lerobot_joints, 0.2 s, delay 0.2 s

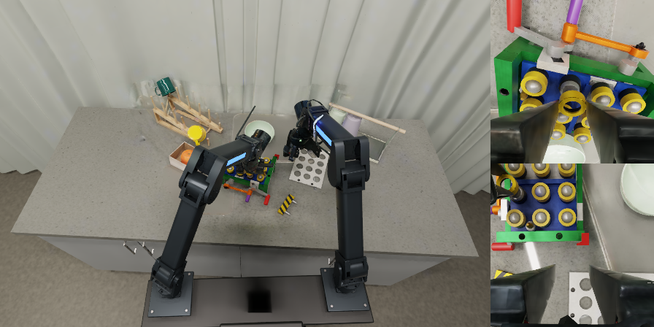R joints 8 133 109 -55 -16 121, 479 -135 185, 12 31 -94, 94 -35 0, 36. L joints -33 134 97 -40 -8 -27, 426 9 128, 26 -2 -97, 9 100 0, 28. Camera -164 44 1059, 56 -2 -83, -3 -100 0
{"right_j1.pos": 8.1, "right_j2.pos": 132.7, "right_j3.pos": 108.7, "right_j4.pos": -55.2, "right_j5.pos": -16.5, "right_j6.pos": 120.6, "right_grip.pos": 42, "left_j1.pos": -33.0, "left_j2.pos": 133.8, "left_j3.pos": 97.5, "left_j4.pos": -39.6, "left_j5.pos": -7.9, "left_j6.pos": -27.4, "left_grip.pos": 33}

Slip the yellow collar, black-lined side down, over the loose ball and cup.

{"right_j1.pos": 8.1, "right_j2.pos": 132.7, "right_j3.pos": 108.7, "right_j4.pos": -55.2, "right_j5.pos": -16.5, "right_j6.pos": 120.6, "right_grip.pos": 41, "left_j1.pos": -33.0, "left_j2.pos": 134.5, "left_j3.pos": 98.2, "left_j4.pos": -39.7, "left_j5.pos": -7.6, "left_j6.pos": -27.5, "left_grip.pos": 0}
